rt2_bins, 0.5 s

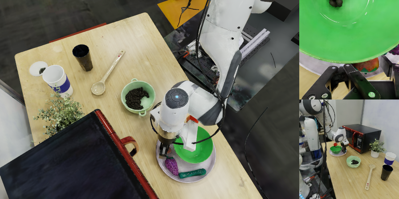R 600 204 19, 18 11 -98, 81 55 21, 55. Camera 795 338 940, -30 -34 -89, -74 68 -1

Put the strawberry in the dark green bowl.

0 128 128 128 127 129 127 223
